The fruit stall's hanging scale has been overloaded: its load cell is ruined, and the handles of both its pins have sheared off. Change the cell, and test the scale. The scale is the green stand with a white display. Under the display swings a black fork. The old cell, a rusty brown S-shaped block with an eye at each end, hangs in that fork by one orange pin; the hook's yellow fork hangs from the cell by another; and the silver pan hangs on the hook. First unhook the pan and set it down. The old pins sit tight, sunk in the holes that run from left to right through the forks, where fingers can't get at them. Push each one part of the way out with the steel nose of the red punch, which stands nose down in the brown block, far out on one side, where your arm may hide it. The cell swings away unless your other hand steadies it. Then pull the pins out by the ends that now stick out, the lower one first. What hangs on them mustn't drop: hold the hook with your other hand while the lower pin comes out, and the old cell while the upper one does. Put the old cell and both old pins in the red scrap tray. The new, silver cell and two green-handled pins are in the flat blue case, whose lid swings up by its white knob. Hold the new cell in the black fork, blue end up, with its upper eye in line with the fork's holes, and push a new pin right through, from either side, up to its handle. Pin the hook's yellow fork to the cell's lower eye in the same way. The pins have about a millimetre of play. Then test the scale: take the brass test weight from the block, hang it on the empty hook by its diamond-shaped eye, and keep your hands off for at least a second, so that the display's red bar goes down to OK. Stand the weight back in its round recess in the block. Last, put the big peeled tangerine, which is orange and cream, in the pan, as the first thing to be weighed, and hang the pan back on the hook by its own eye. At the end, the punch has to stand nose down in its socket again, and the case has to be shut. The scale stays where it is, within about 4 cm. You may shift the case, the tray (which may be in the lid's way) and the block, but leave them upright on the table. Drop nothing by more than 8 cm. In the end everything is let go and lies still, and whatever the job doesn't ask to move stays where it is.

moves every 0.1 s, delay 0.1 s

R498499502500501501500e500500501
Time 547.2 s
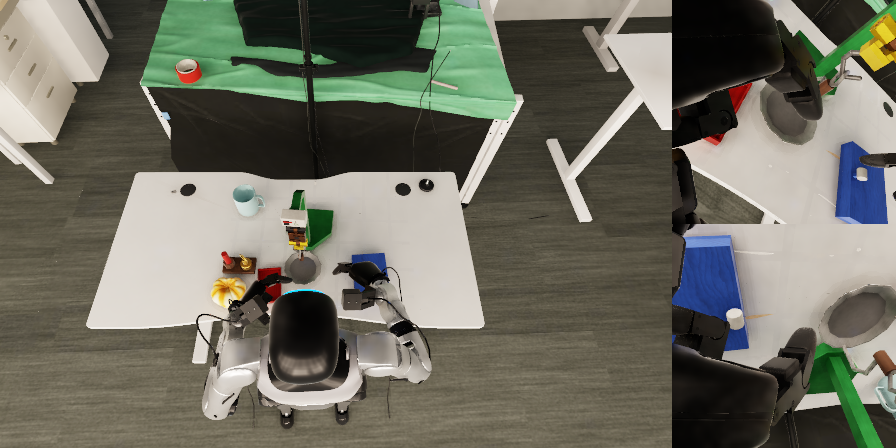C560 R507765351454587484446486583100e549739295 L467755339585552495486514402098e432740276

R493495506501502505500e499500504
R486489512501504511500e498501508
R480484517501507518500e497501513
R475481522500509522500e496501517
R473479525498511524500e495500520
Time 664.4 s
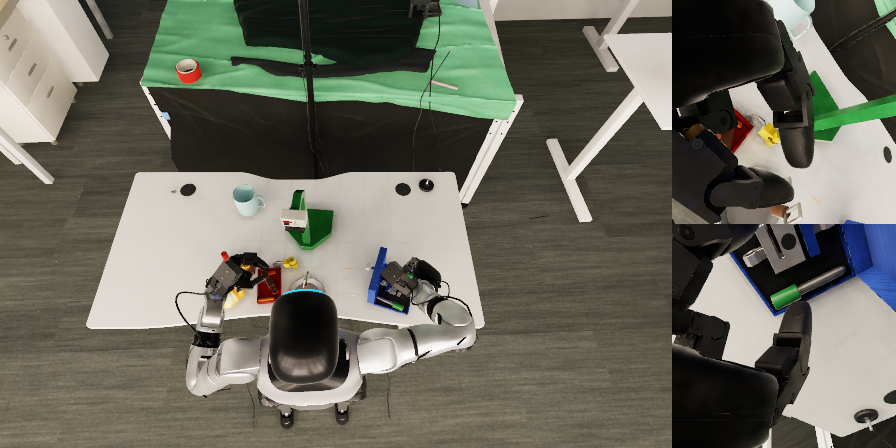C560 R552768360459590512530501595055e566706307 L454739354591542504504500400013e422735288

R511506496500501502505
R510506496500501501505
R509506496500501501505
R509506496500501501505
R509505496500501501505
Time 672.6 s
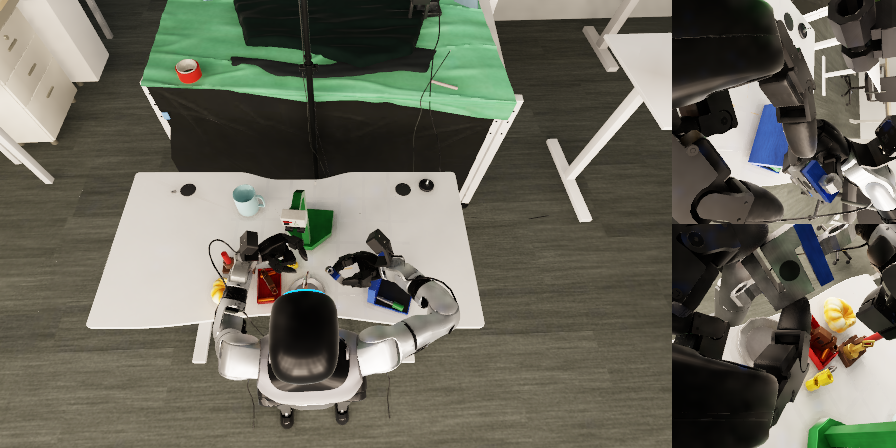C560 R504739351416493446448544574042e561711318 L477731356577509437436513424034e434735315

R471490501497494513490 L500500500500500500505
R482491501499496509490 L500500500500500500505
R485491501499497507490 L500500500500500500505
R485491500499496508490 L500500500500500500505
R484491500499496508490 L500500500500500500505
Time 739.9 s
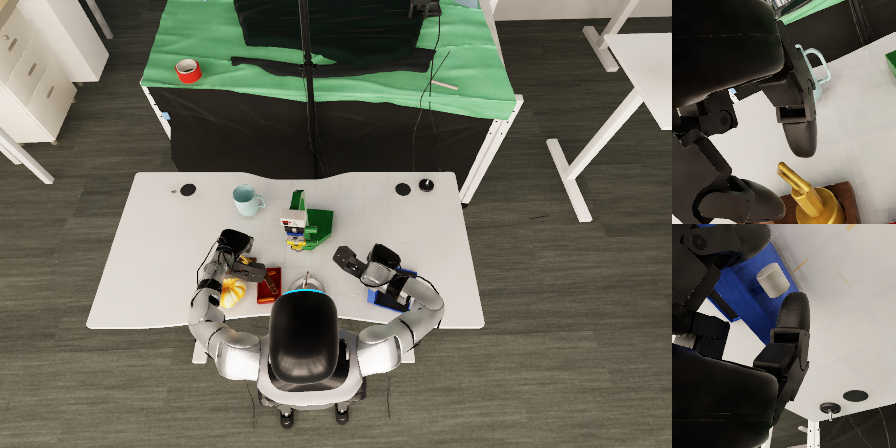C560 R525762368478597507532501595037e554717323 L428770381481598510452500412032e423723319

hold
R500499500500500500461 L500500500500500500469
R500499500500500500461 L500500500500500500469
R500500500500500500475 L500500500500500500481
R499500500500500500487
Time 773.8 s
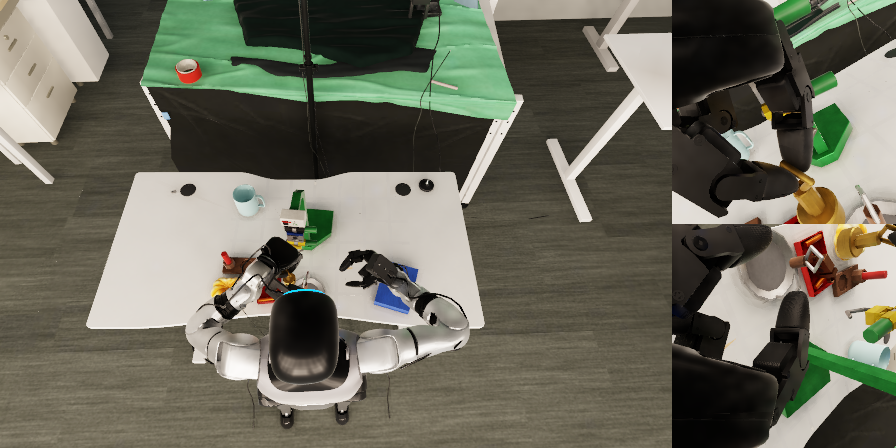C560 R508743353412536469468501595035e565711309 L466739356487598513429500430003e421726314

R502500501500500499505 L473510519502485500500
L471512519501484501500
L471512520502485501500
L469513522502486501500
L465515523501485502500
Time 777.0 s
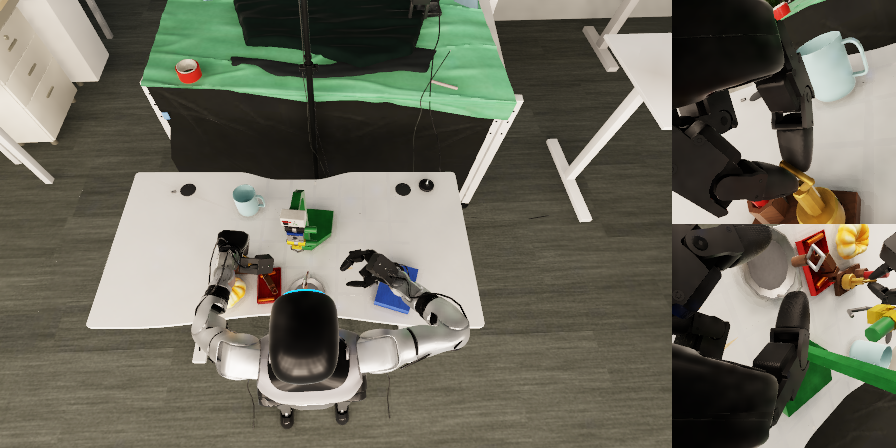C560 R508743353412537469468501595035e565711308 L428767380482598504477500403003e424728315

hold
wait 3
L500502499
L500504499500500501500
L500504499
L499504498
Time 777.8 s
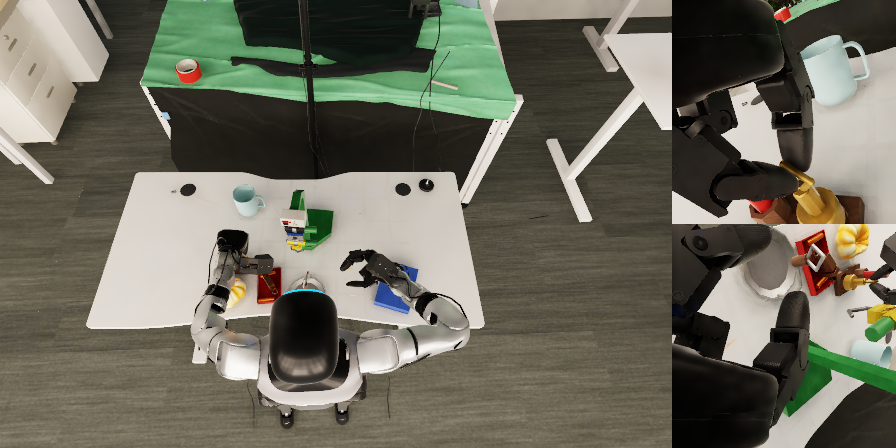C560 R508743353412537469468501595035e565711308 L428767381480598506476501403003e424727315

L500504498
L500503498
L500503498
L500504498
L500503499
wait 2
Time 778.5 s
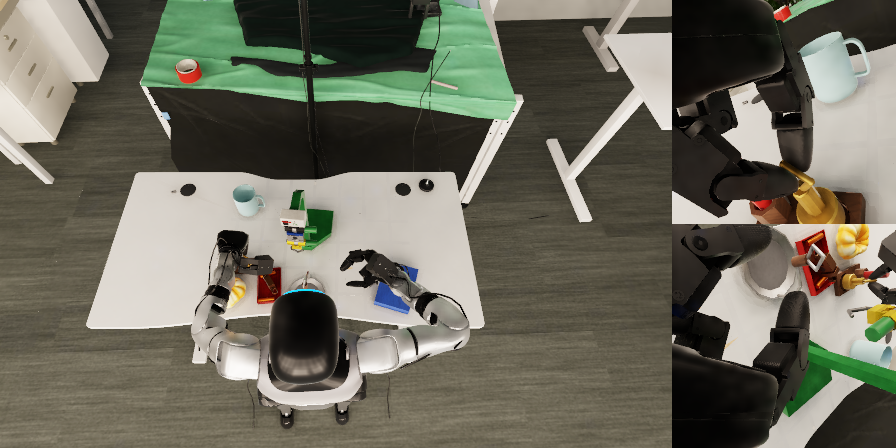C560 R508743353412537469468501595035e565711308 L428768380480598505477500403003e424728315

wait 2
L501502499
L501504499
L501506500
L500508500
L500506500
L501502500
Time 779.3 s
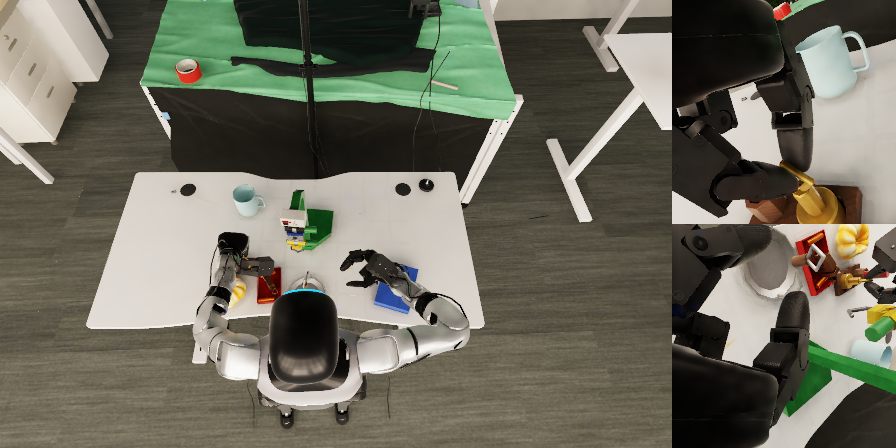C560 R508743353412537469468501595035e565711308 L428770380480598505477501403003e425728315

L501502499
L501502499
L501502499
L501502499
L501502498
L501502498
L501502499
L501502498
L501502499
L501501499499500500540
L501501499499500500540
L500500499500500500540
L498498501501500500540
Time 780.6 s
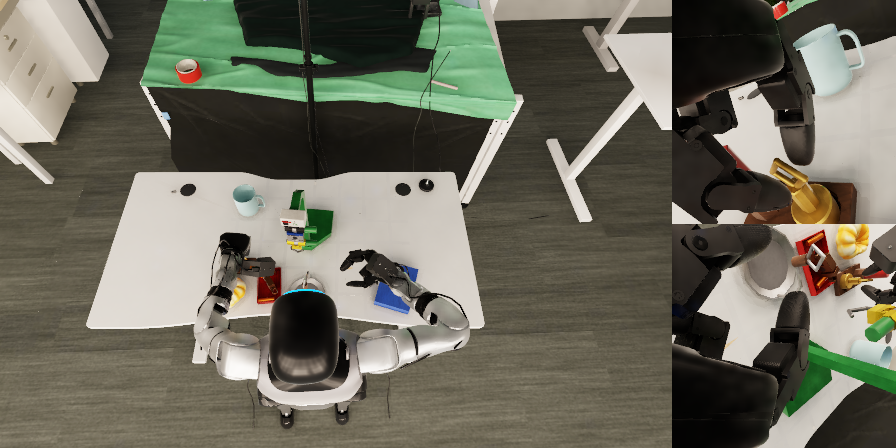C560 R508743353412537469468501595035e565711308 L429771380480598504477500403022e425729315

L498498501501500501540
L498498502501500500540
L498498502501500500540
L498498501501500500540
L499498501501500500532
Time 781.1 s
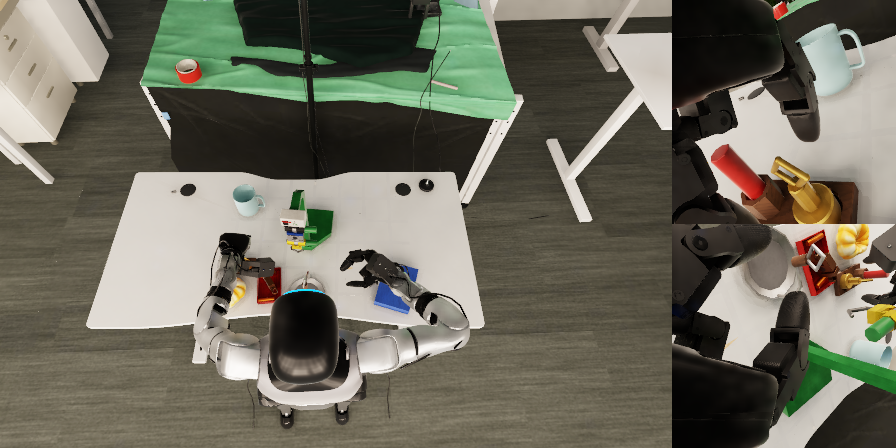C560 R508743353412537469468501595035e565711308 L428771380480598505476500403069e425729315

L500498501500500500522
L501499500500500500514
L500500500500500500510
L500500500500500500508
L500501500500500500506
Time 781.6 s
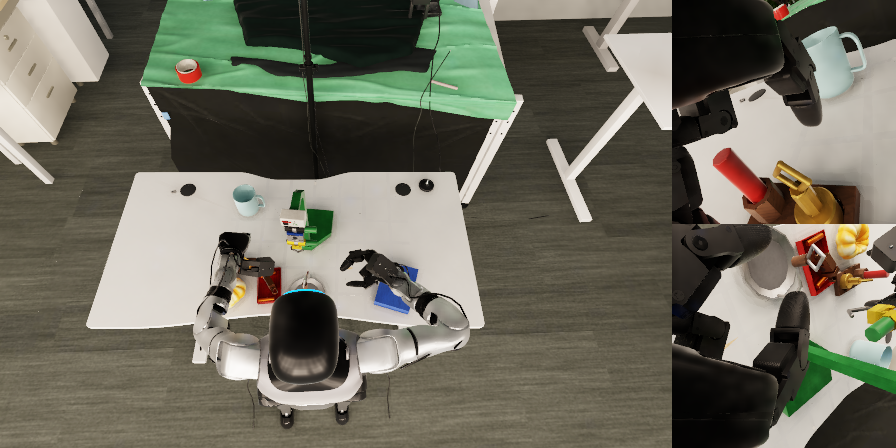C560 R508743353412537469468501595035e565711308 L428770380480598505476501403090e425728315

L500501500500500500505
L500500500500500500505
L500500500500500500505
L500486497500501499505
L499472495500501498500
L496479485501505493500
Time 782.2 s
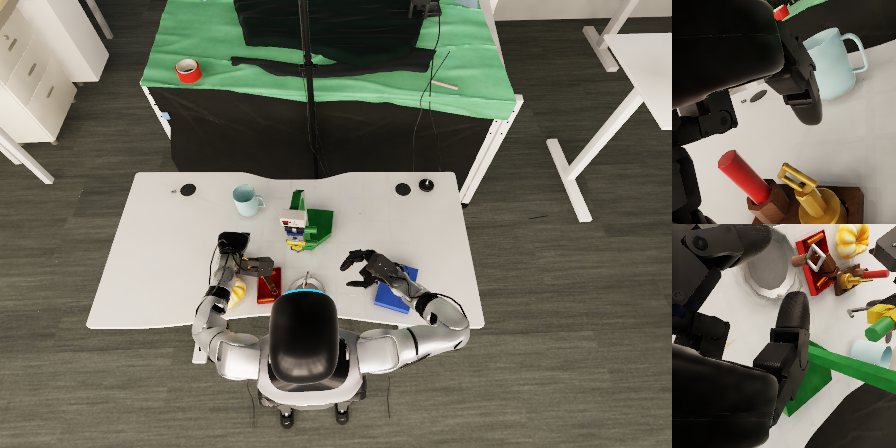C560 R508743353412537470468501595035e565711308 L427768380479598505476500403092e423728314

L495494475501508487500
L492505467502511484500
L493506467504512482500
L496503477504509486500
L494503480502505485500
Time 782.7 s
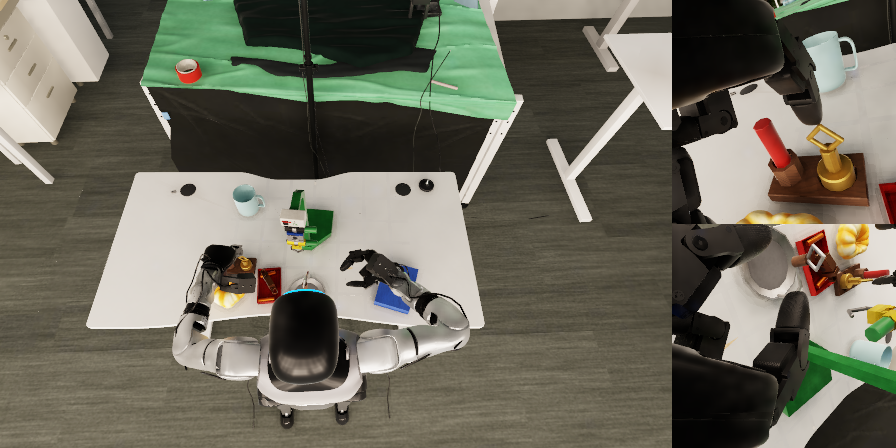C560 R508743353412537470468501595035e565711308 L423767367496599509465507407092e416726303

L491507478499502485500
L490508478498501486500
L490508482495495486500
L488509484492489486500
L487509487490485485500
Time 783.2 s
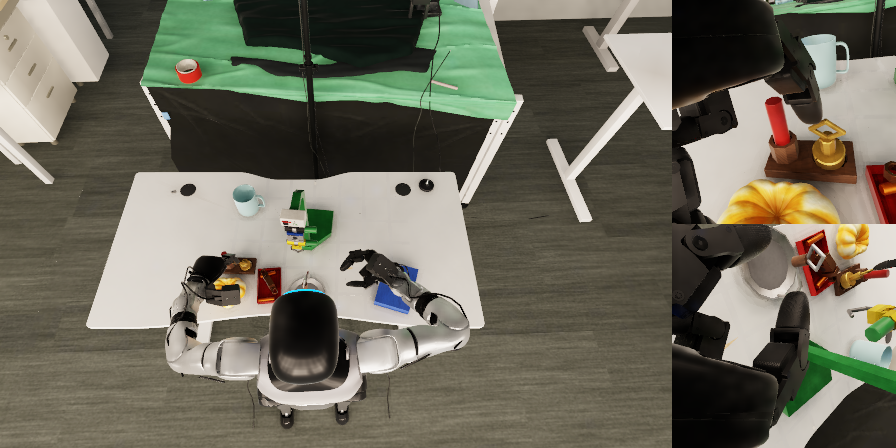C560 R508743353412537470468501595035e565711308 L420769360515598509465514407092e414725299

L489505493491484485500
L492503496494488490500
L493503497494489491500
L493503497494488490500
L493504496494488490500
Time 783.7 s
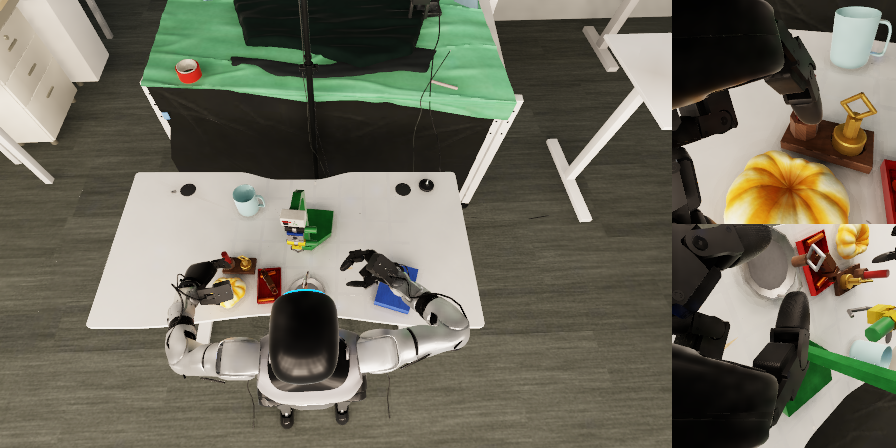C560 R508743353412537470468501595035e565711308 L417771358530595503484508402092e414726298

L492503497494488490500
L491504496493487490500
L492504496493488491500
L495501497496492494500
L497501498498495497500
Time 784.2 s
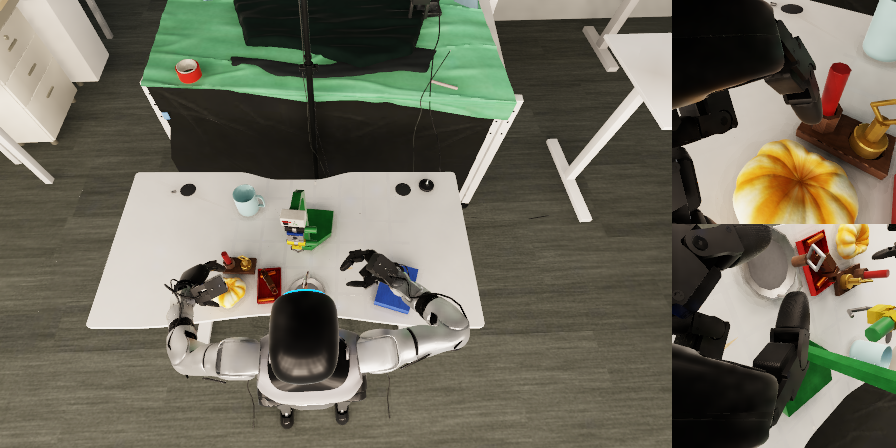C560 R508743353412537470468501595035e565711308 L414772357541591500500501400092e415727299

L499501498499498498500
L499502497
L499502497
L500501498
hold
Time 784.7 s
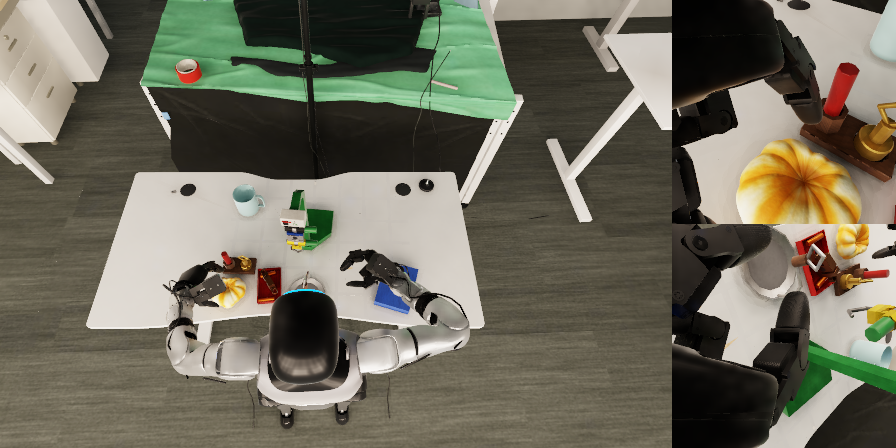C560 R508743353412537470468501595035e565711308 L414772357543590500502500400092e415727299

hold
hold
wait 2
L502507500
L505513500
L506517500
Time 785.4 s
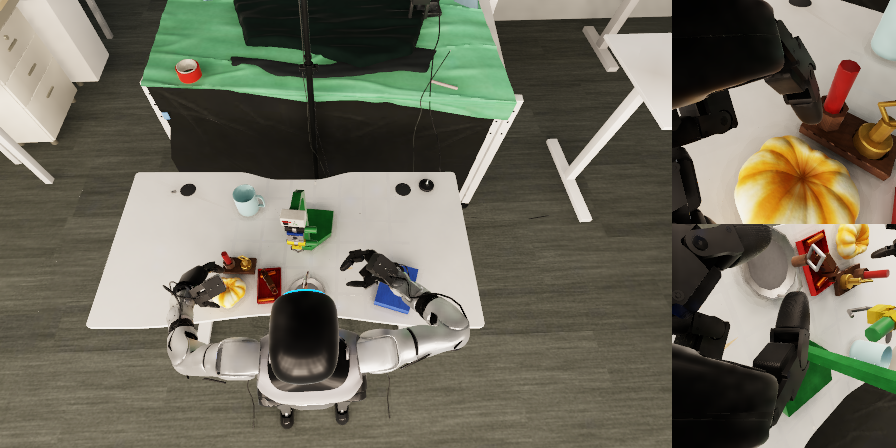C560 R508743353412537470468501595035e565711308 L414774357545589501504499400092e416727299

L506517500500500501500
L503512500
L503510499
L503509499
L505510500
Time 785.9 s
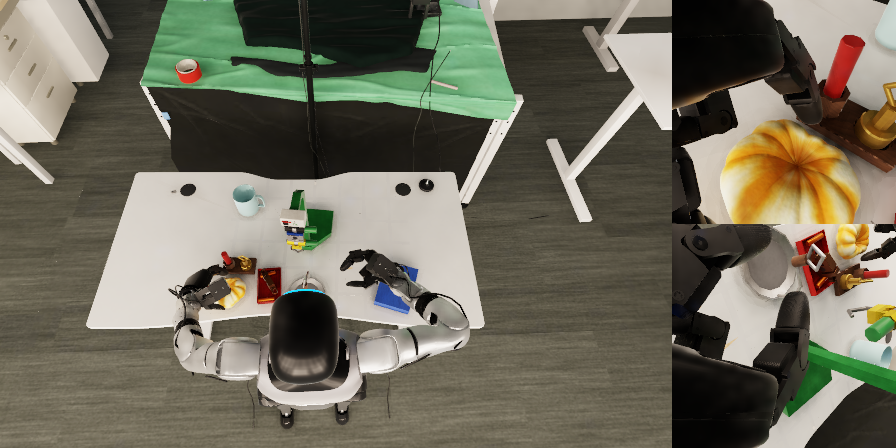C560 R508743353412537470468501595035e565711308 L416779357545589502505500400092e418730301

L504509500
L504509499
L504509499499502502500
L504508499
L504506498499502501500
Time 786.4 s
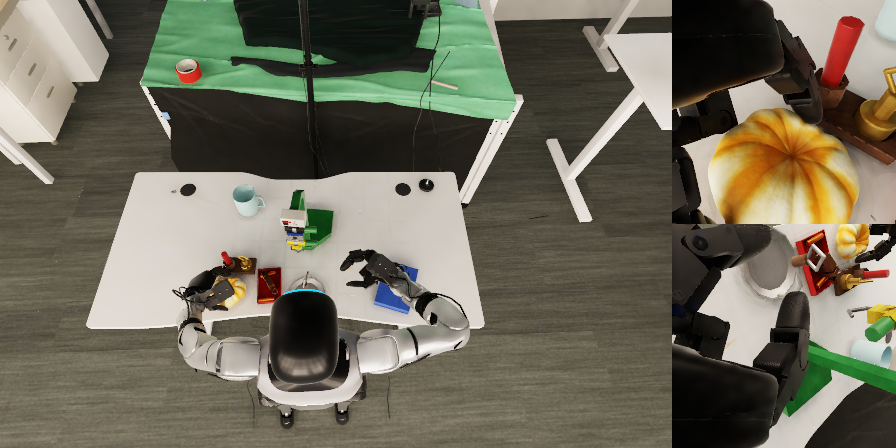C560 R508743353412537470468501595036e565711308 L418782357545589503505500400092e420731303

L503504498
L503503499
L502503499499503501500
L502502499499503501500
L503502498
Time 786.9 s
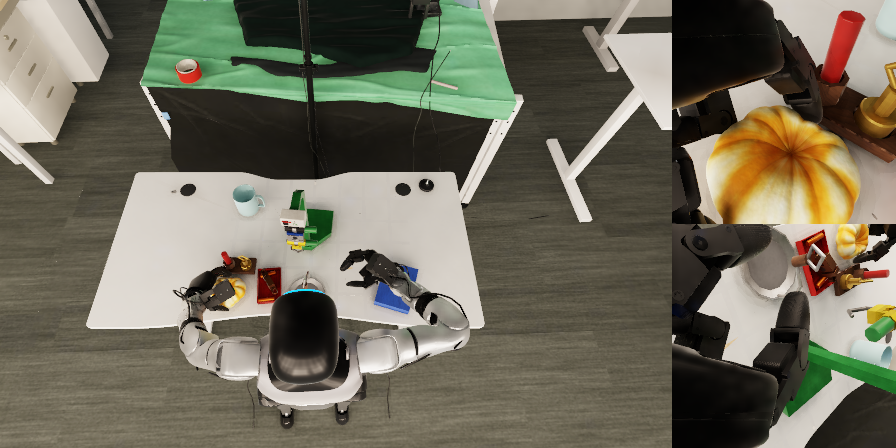C560 R508743353412537470468501595036e565711308 L418783357545589503505500400093e420731304

L502502498
L501502499
L500502499
hold
hold
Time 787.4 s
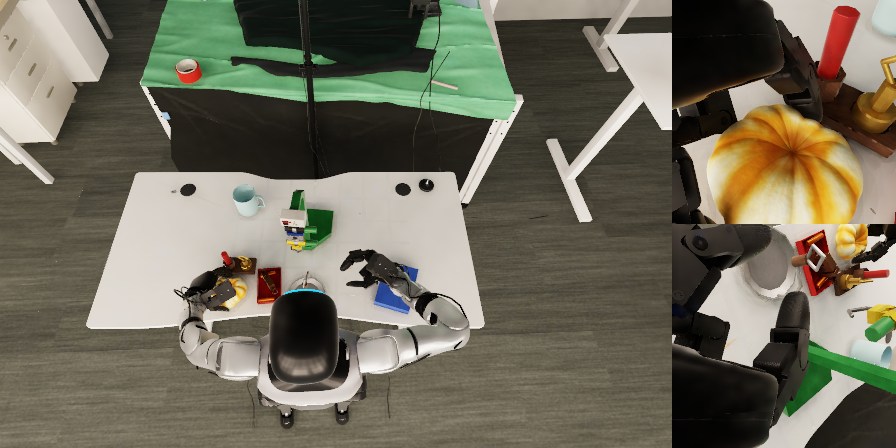C560 R508743353412537470468501595036e565711308 L418783357544590501503500400093e421731305

hold
L500500500500500500460
L500500500500500500460
L500500500500500500460
L500500500500500500460
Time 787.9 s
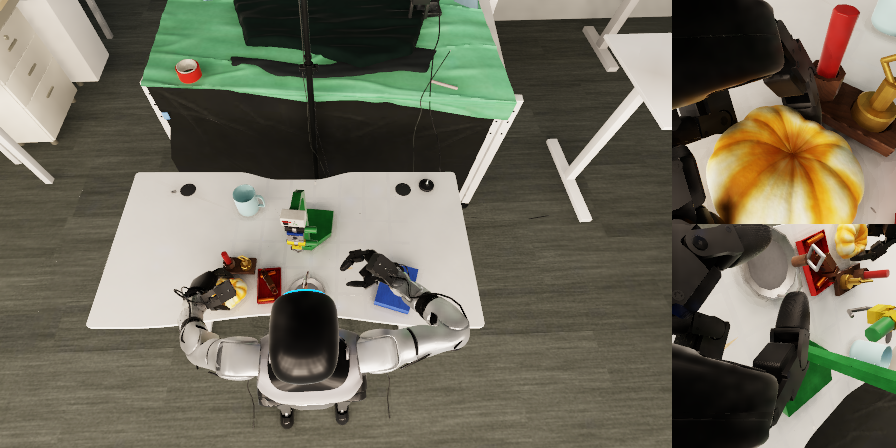C560 R508743353412537470468501595036e565711308 L418783357544590501503500400085e421731305

L500500500500500500460
L500500500500500500460
L500489500
L500477500
L505472501
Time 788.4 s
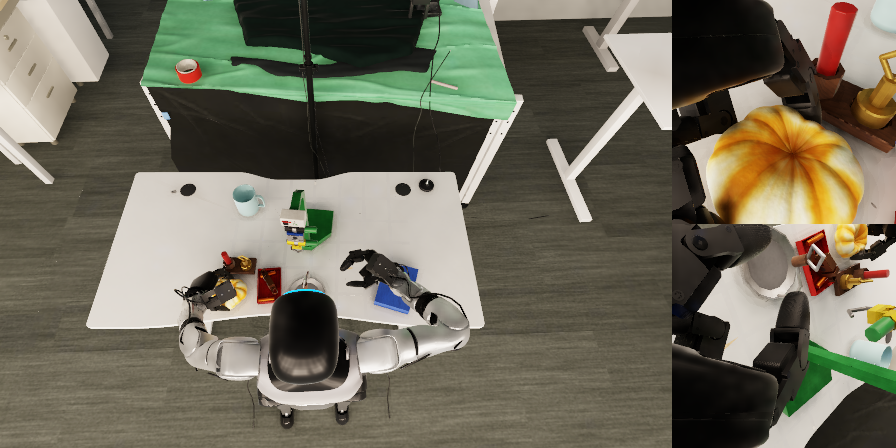C560 R508743353412537470468501595036e565711308 L419783355544590499502497400085e420731302

L509471506504498499490
L522478502504498499490
L530483497503497500490
L529485497503497500490
L530482497504497500490
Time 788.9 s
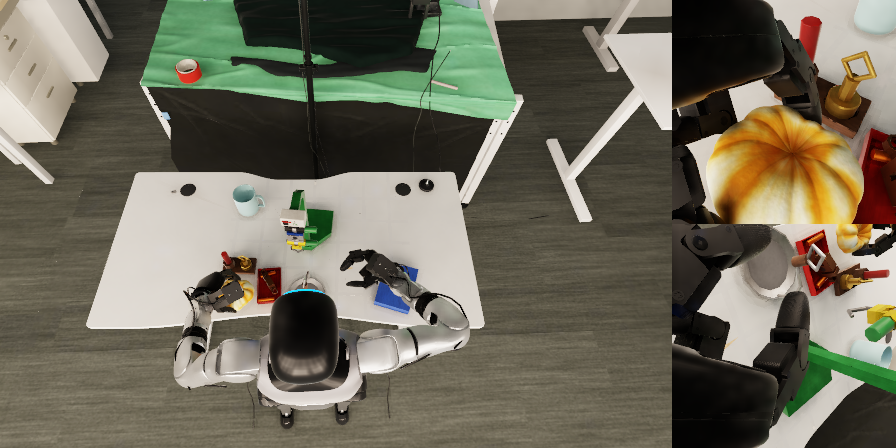C560 R508743353412537470468501595036e565711308 L427776352544590498503496400084e417730291

L531481495504497500490
L530480494504498501490
L531480495504498501490
L532482494503498501490
L530484493502498501490
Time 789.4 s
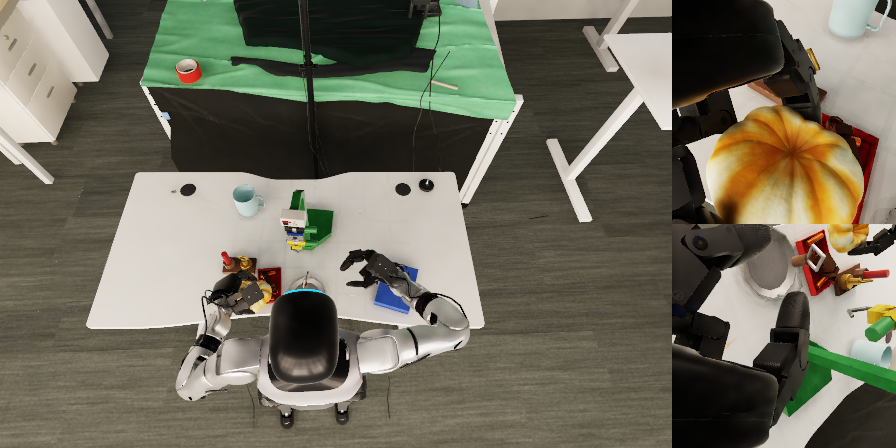C560 R508743353412537470468501595036e565711308 L442770349546589501506498400084e419732285

L519489496502498502490
L515497497
L514502498
L515503500
L513501501503499501490
